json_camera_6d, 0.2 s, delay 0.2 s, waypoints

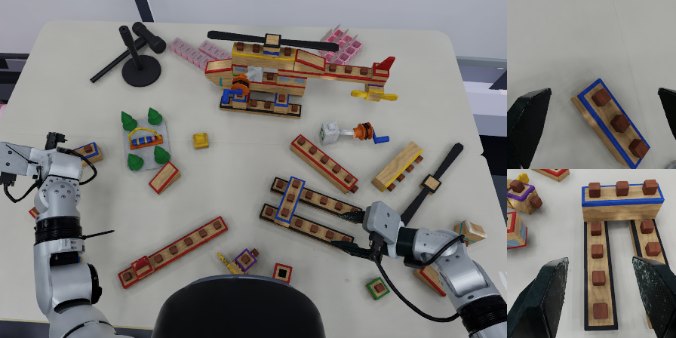R 161 111 639, -79 -7 60, 39 -82 41, 48. L -411 -19 697, -60 -15 78, 24 -97 0, 81. Camera 700, 0 -42 -91
{"right": {"position": [0.161, 0.111, 0.639], "rotation": [-0.466, -0.563, -0.682, 0.389, -0.823, 0.413], "gripper": 0.048}, "left": {"position": [-0.411, -0.019, 0.697], "rotation": [-0.760, -0.190, -0.622, 0.245, -0.970, -0.003], "gripper": 0.081}}

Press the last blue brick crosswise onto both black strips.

{"right": {"position": [0.160, 0.112, 0.640], "rotation": [-0.458, -0.565, -0.686, 0.390, -0.821, 0.416], "gripper": 0.049}, "left": {"position": [-0.411, -0.018, 0.724], "rotation": [-0.760, -0.196, -0.620, 0.246, -0.969, 0.004], "gripper": 0.082}}
